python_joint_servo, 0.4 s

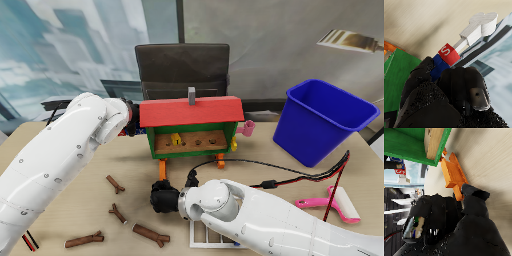R joints -51 -67 12 -79 -140 -12 -19, 433 94 28, 69 9 -71, 10 -99 -3, 15, tips -17 -139 201, -14 -157 194, -21 -125 110, -6 -125 109, 8 -117 98. L joints 53 -64 -54 -84 79 -4 -53, 590 203 160, 0 3 -100, 99 13 1, 26, tips -15 124 206, -4 159 198, -19 123 108, -9 124 94, 8 116 92. Camera 166 -8 612, 69 1 -72, 1 -100 0
right.servo_j([-0.897, -1.171, 0.211, -1.373, -2.440, -0.202, -0.324])
right.gripper.move(0.015)
right.move_thumb(-0.017, -0.139, 0.201)
right.move_index(-0.014, -0.157, 0.194)
right.move_middle(-0.021, -0.125, 0.110)
right.move_ring(-0.006, -0.125, 0.109)
right.move_little(0.008, -0.117, 0.098)
left.servo_j([0.919, -1.113, -0.948, -1.474, 1.371, -0.072, -0.923])
left.gripper.move(0.026)
left.move_thumb(-0.015, 0.124, 0.206)
left.move_index(-0.004, 0.159, 0.198)
left.move_middle(-0.019, 0.123, 0.108)
left.move_ring(-0.009, 0.124, 0.094)
left.move_little(0.008, 0.116, 0.092)

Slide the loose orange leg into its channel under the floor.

right.servo_j([-0.894, -1.186, 0.213, -1.351, -2.441, -0.195, -0.315])
right.gripper.move(0.000)
right.move_index(-0.014, -0.158, 0.194)
left.gripper.move(0.000)
